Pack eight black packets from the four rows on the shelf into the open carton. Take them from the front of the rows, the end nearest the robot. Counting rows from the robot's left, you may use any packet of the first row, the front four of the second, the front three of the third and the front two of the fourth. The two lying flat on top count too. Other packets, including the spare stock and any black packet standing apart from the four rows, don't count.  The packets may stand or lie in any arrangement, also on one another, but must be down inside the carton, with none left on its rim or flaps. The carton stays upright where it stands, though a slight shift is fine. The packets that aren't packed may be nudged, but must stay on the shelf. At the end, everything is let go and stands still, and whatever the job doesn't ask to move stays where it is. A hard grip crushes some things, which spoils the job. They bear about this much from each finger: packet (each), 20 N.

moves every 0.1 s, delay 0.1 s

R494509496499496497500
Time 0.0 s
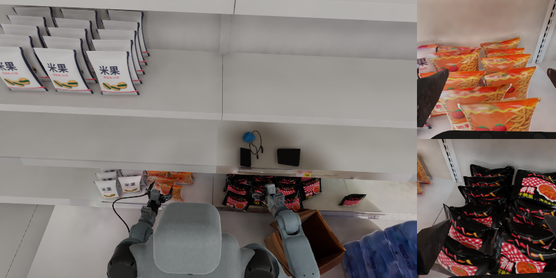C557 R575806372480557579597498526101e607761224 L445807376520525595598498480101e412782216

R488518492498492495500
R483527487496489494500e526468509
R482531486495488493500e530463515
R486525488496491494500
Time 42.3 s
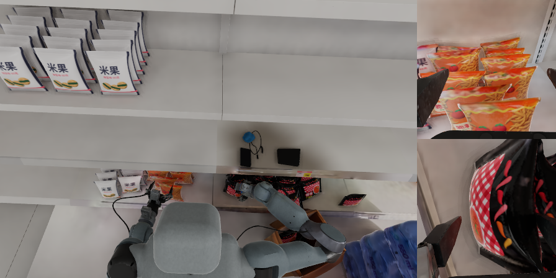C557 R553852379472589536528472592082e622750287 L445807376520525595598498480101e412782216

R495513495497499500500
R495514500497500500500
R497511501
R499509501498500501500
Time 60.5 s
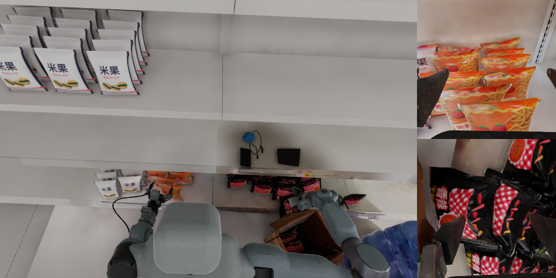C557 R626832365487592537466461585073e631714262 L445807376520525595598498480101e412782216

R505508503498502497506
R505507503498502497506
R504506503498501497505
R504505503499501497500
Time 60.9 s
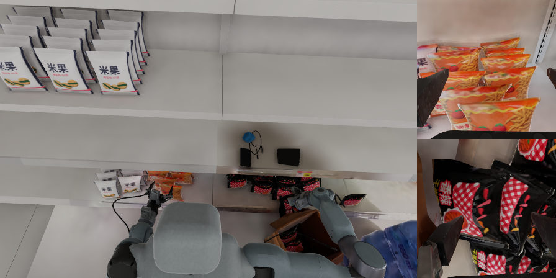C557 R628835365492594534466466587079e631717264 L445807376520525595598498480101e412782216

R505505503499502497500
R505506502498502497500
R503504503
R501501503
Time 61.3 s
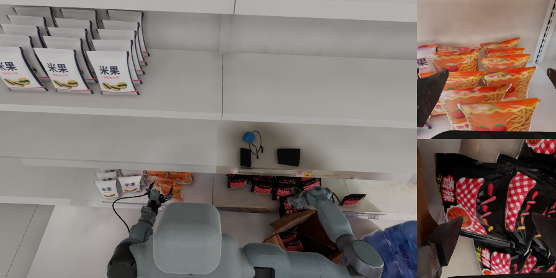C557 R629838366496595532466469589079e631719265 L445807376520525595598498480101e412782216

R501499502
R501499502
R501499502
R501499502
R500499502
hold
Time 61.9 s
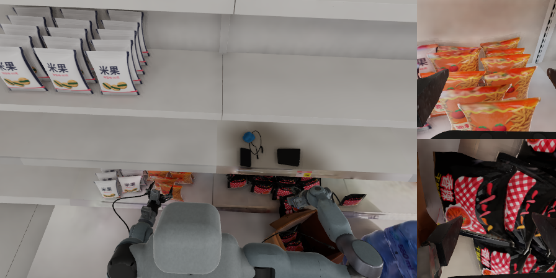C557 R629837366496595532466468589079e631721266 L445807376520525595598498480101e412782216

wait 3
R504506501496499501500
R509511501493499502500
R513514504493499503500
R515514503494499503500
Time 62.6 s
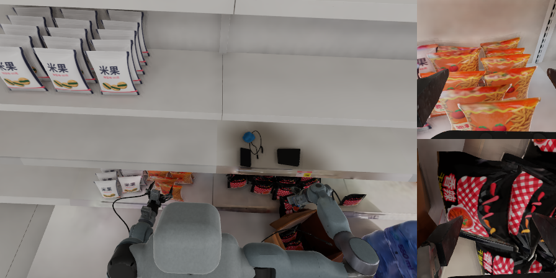C557 R632842367492597523465476590079e630727271 L445807376520525595598498480101e412782216

R513515503493500503500
R513515501492500502500
R508515501494500500500
R506514499495501498500
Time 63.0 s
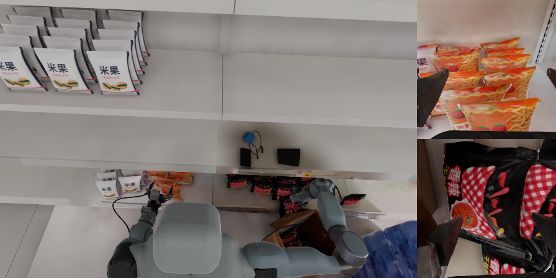C557 R635848367491599514465484592079e629735277 L445807376520525595598498480101e412782216

R503514497494501498500
R502514496493500498500
R502509494492500497500
R502504493492500497500
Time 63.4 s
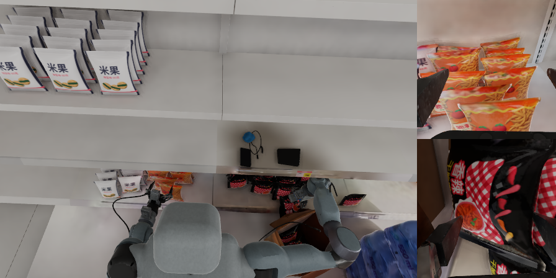C557 R636852365495600503464495593079e627740282 L445807376520525595598498480101e412782216

R502503495492500497500
R501506495491500497500
R499513497490500497500
R498518498489501497500
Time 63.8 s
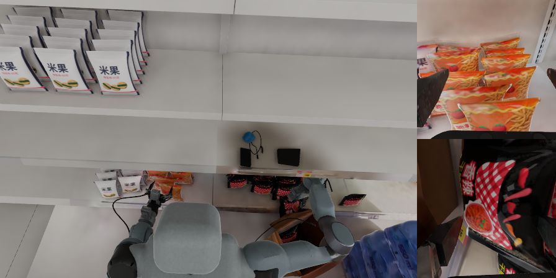C557 R636856364500600490464509593079e623745289 L445807376520525595598498480101e412782216

R498520498491501497500
R500517498494500497500
R501513496495500498500e494502516
R500507498497500499494e498496511
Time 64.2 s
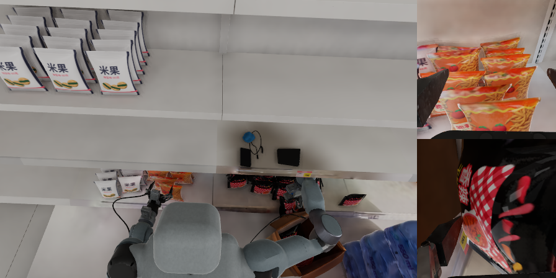C557 R635862363503598482465518592079e620749296 L445807376520525595598498480101e412782216

R502501499499500500494
R501499500500501500489
R500500501500500500489
R499500502500500500489
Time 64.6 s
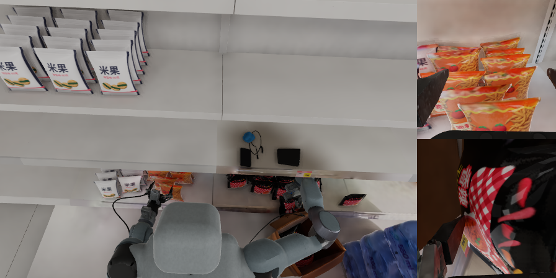C557 R635862364503598481465519592069e619748299 L445807376520525595598498480101e412782216

R498500503500500500489
R497500503500500500489e500494505
R497500503500500500489e501493505
R498497503500499500489
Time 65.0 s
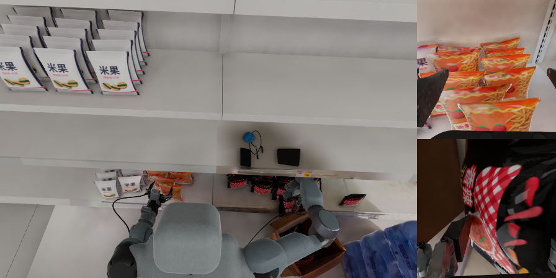C557 R634861365503598481465519592056e619747300 L445807376520525595598498480101e412782216

R498494502500500500489
R498493503500500501489
R500493502500500500489
R501495501500500500489
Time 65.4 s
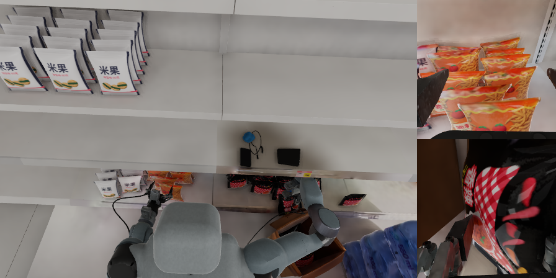C557 R634859366503598481465519592052e619746300 L445807376520525595598498480101e412782216

R500497500501500500494e502494500
R500499500500500500494e502495501
R502500499500500500494
R500500499500500500504
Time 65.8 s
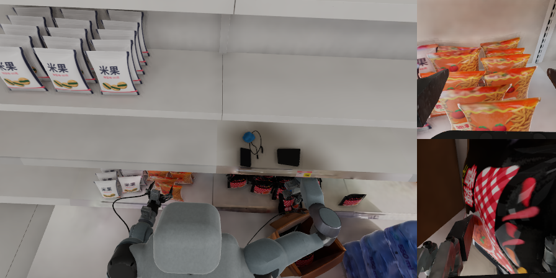C557 R634858366503598482465518592052e620745300 L445807376520525595598498480101e412782216

hold
hold
hold
hold
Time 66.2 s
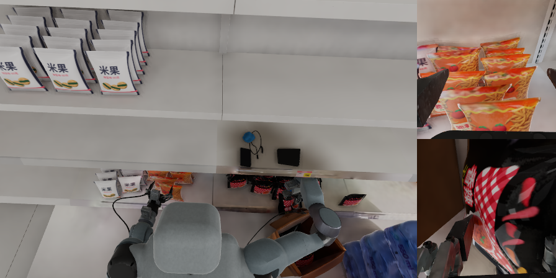C557 R634858366503598482465518592052e620745300 L445807376520525595598498480101e412782216

hold
hold
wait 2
R500495501506500502500
R500490501512500504500
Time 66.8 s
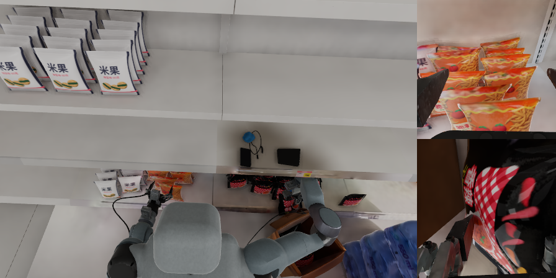C557 R633858367502599485465515593052e622743297 L445807376520525595598498480101e412782216

R501485497515500505500
R495483499517499507500
R491480500518498507500
R490477500517498507500
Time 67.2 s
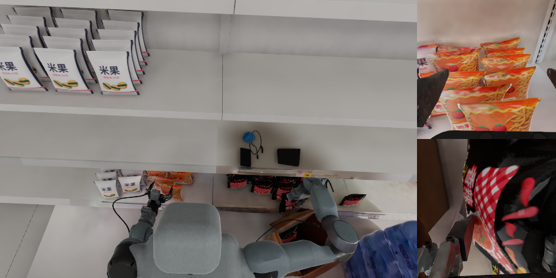C557 R634849366492599512465486593052e628732280 L445807376520525595598498480101e412782216

R486473499517499507500
R486469497518499507500
R482459492516499506500
R478453487514499506500
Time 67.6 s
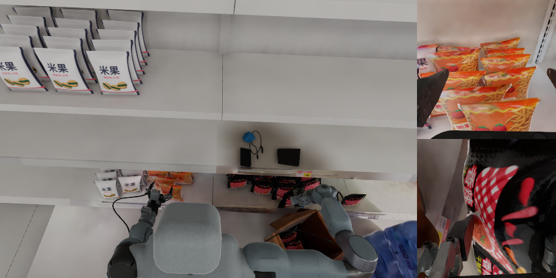C557 R630837365484593533468463587052e630719265 L445807376520525595598498480101e412782216

R478449486511499504500
R480449482508498503500
R485448479502498501500
R491449475496497499500
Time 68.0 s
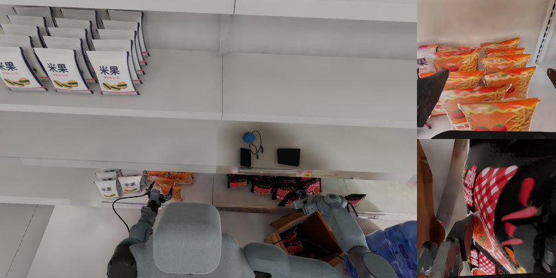C557 R624817357480588543469453583052e628703251 L445807376520525595598498480101e412782216

R497450472493496496500
R502453468491496495500
R503466470493497496500
R504478477496498497500
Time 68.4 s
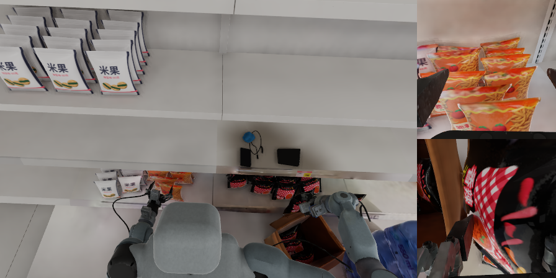C557 R625798344484594531463465586052e623693240 L445807376520525595598498480101e412782216

R503488479497498498500
R502490484498499498500
R502492487498499499500
R500495494
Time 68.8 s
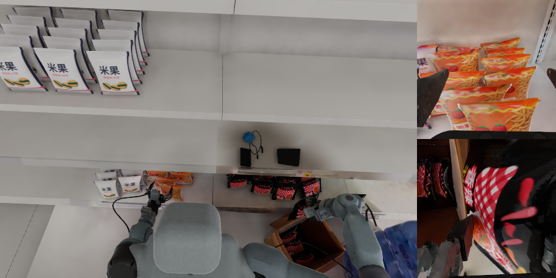C557 R626795337485595527461469587052e620689236 L445807376520525595598498480101e412782216

R501495495499499499500
R502495494
R502495493
R501496494499499500500
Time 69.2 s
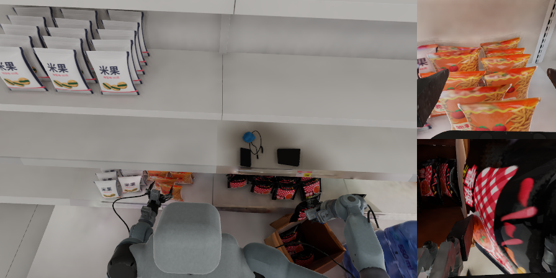C557 R627793335486595526460470587052e618688234 L445807376520525595598498480101e412782216

R500497494
R501496494499500499500
R501497495
R500498498
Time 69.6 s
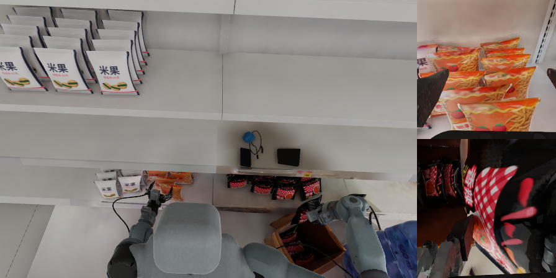C557 R628792332487596525460471587052e618687233 L445807376520525595598498480101e412782216

hold
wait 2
R502507491497499499508
R504514482493499498500
R505522474491499498500
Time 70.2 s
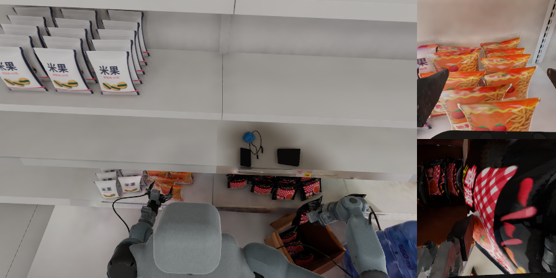C557 R629796328489597520459477588052e618686234 L445807376520525595598498480101e412782216

R505526473491500498500
R505526473491500499500
R503529479492500499500
R504533483494500499500
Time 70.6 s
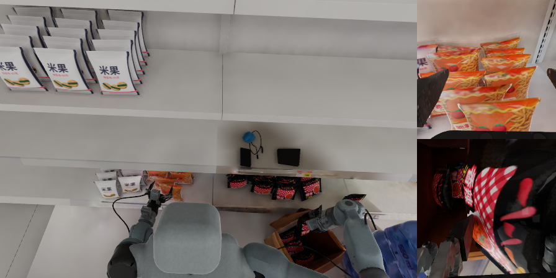C557 R631805320491599510458487590052e619687236 L445807376520525595598498480101e412782216

R503535485495500499500
R503536489496500499500
R501538494
R501538495498500499500
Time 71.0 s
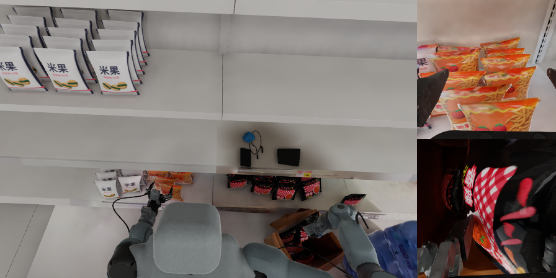C557 R632819316492600506457492590052e622691241 L445807376520525595598498480101e412782216

R502538494
R501538495
R502538494498501499500
R502538495
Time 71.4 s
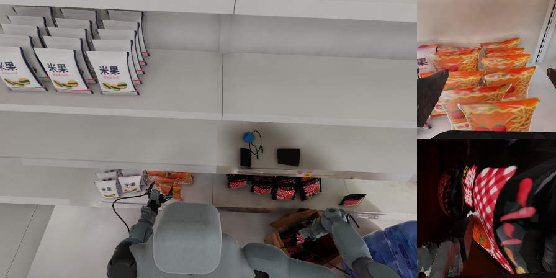C557 R633836315494600504458494590052e626698248 L445807376520525595598498480101e412782216

R501538496
R502538495
R502536495
R501531496498500499500
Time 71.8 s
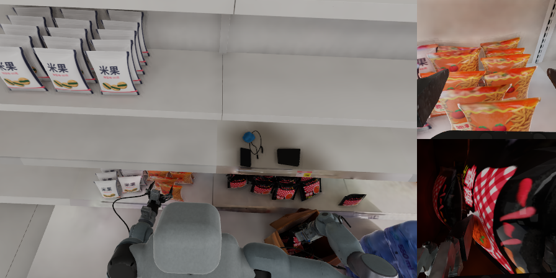C557 R633848314494600504458494591052e629705254 L445807376520525595598498480101e412782216

R502525497
R501518499
R502515498
R501513498
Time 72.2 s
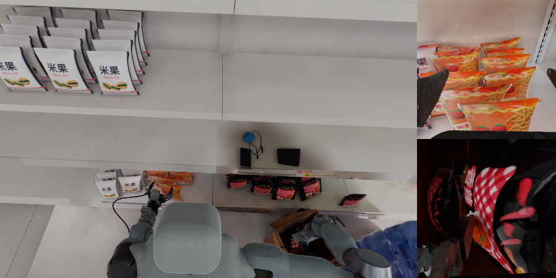C557 R633856314495600502458496591052e630710258 L445807376520525595598498480101e412782216

R501512498
R501509498
R501508498
R501508499
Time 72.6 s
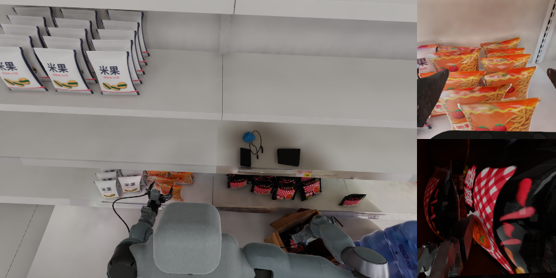C557 R633859314495600502458496591052e630712260 L445807376520525595598498480101e412782216

R500509499
R500509499
R501506498
R501503498
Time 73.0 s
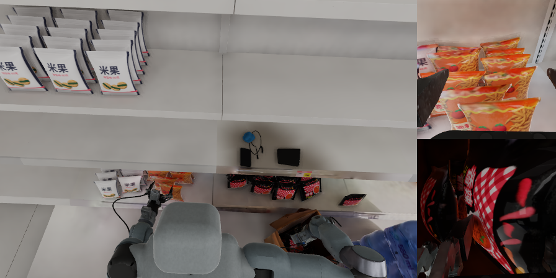C557 R633862314495600502458496591052e631714261 L445807376520525595598498480101e412782216

R501502498
R500502499
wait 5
R500499499500500500514
R500498499500500500511
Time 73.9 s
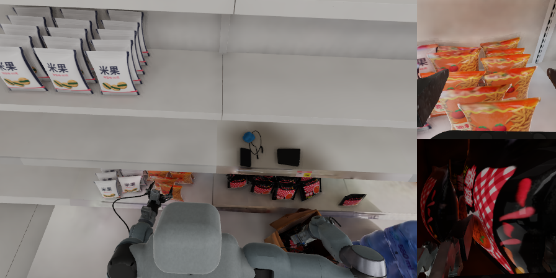C557 R633863314495600502458496591059e630713260 L445807376520525595598498480101e412782216

R500486500500500500507
R500475500
R499459503
R497450504
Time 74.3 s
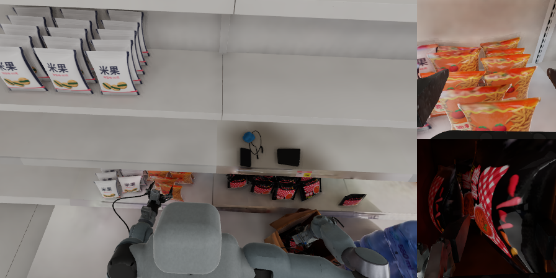C557 R634851312496600501458497591063e629706255 L445807376520525595598498480101e412782216

R497444506502499501500
R496444506503499501500
R497443506
R496443507
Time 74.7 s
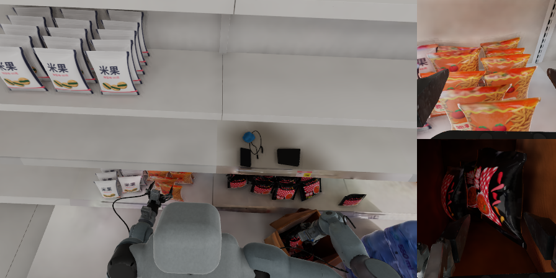C557 R634832313495600502458496591063e626697247 L445807376520525595598498480101e412782216

R492446516502499500508
R489449523502499500508
R483454532501499500516
R482457537501499499511e503503507
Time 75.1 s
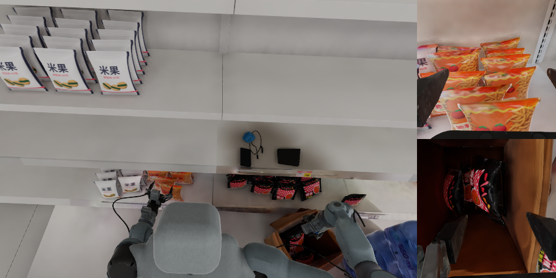C557 R630812320495600502459496591072e623693242 L445807376520525595598498480101e412782216

R480462540501499499507e506508512
R482464537
R485472530
R490478524501499499500
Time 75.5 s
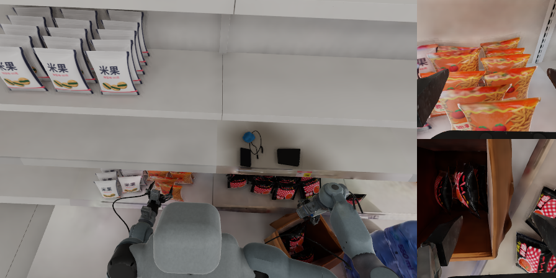C557 R622797334496600502458496591079e625697245 L445807376520525595598498480101e412782216

R496488513
R498495506e500498503
Re499495501
hold
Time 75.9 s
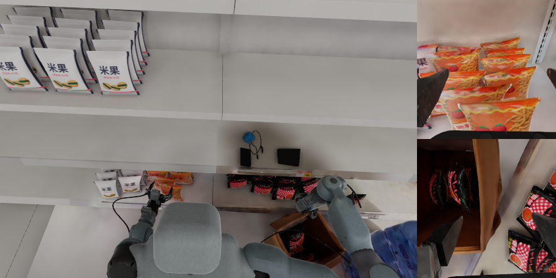C557 R621795336497600503458496590079e626698247 L445807376520525595598498480101e412782216

hold
hold
R495508509505503501500
R490517517510506503500
R487524518511508504500
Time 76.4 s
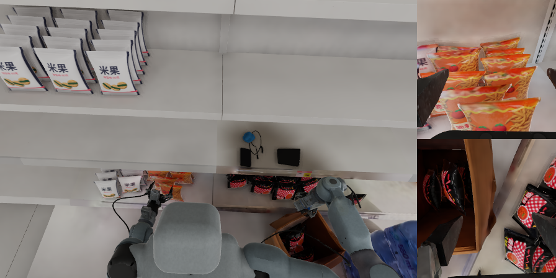C557 R619798341494599511462488592079e626697247 L445807376520525595598498480101e412782216

R487526519511508505500
R490520513508505504500
R492522513508506503500
R492525520510508504500
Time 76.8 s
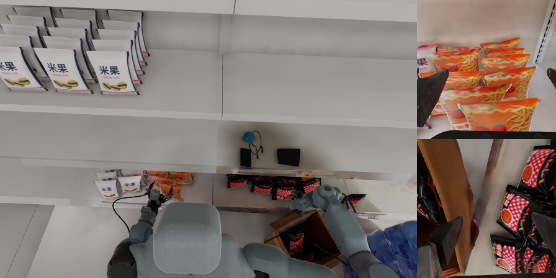C557 R615808350490595529474470592079e626698247 L445807376520525595598498480101e412782216

R491525516508506504500
R498526516506506504500
R504528519505506504500
R507531520504507504500
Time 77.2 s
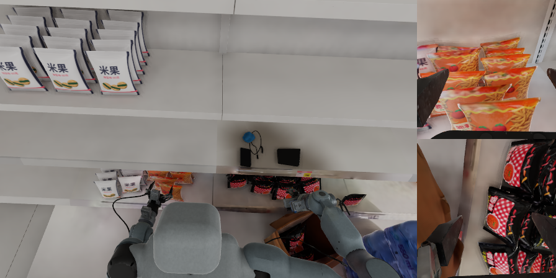C557 R614818358487591539484459590079e628702251 L445807376520525595598498480101e412782216

R507521512502505502500
R512519511500504501509
R518522516499504502509
R521526518498505503507
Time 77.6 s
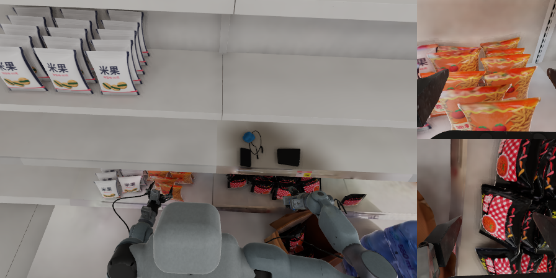C557 R618826364486591540490459591087e630709257 L445807376520525595598498480101e412782216

R517518511498503501500
R517516511498503501506
R517516512498503502505
R517516512498503501500
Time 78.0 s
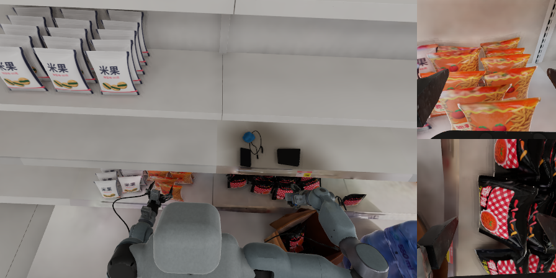C557 R623832368486591538494461592092e631716263 L445807376520525595598498480101e412782216

R516512511498502501500
R511510509
R508505505
R506505504499502500500
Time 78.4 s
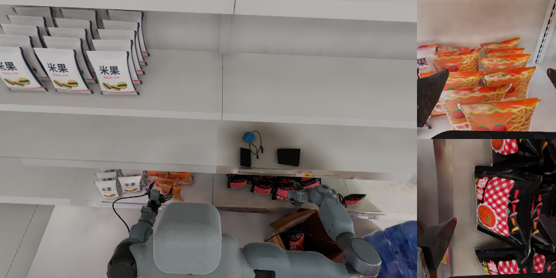C557 R628836371486592536497463593092e631722267 L445807376520525595598498480101e412782216

R505506504
R505505505
R506505504
R505505504499501501500
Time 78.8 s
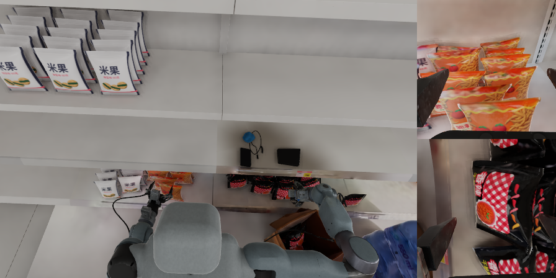C557 R629839373486592536498464593092e631724269 L445807376520525595598498480101e412782216

R505505504
R505503504
R502502502
hold
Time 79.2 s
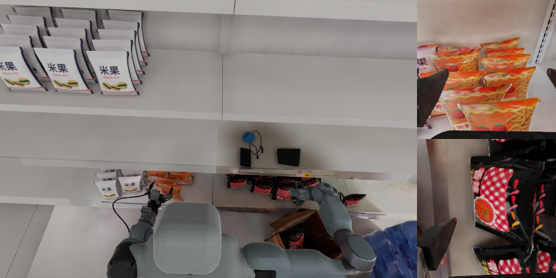C557 R631840374485592535499464593092e630726271 L445807376520525595598498480101e412782216

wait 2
R500506507499500500505
R501511512498501501505
R500513516498501501506
R503513516
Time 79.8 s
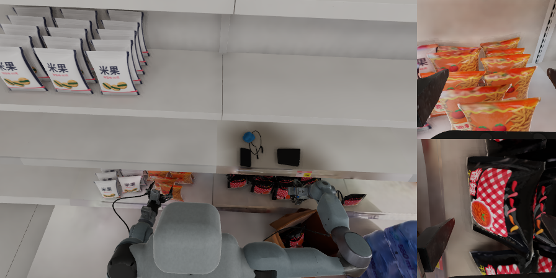C557 R630843378485593533499466594097e629731275 L445807376520525595598498480101e412782216

R502515515498501500500
R503516513
R502517507
R503518500
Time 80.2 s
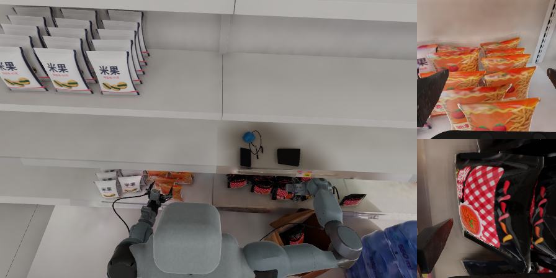C557 R631850383485594532500468595099e627737282 L445807376520525595598498480101e412782216

R502518495498500501500
R500518494496500501500
R501511493494501500500
R500505490494500500500
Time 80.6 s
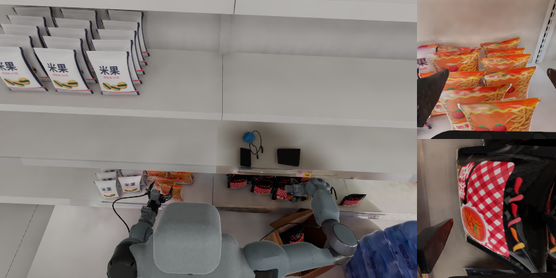C557 R630856381484595527500473596099e626740284 L445807376520525595598498480101e412782216

R501503492494500500500
R500507492492500500500
R498511495491500500500
R499513497490500500500
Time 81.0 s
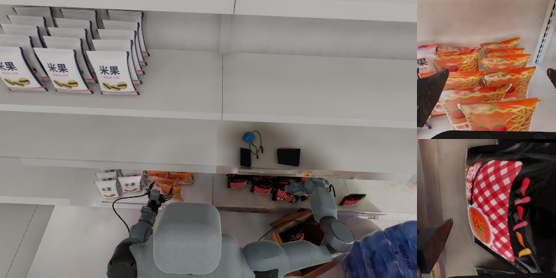C557 R630858379484597517500482598099e624743289 L445807376520525595598498480101e412782216

R500513498490501500500
R501511499492501500500
R501509499493500500500
R501504500496500500494
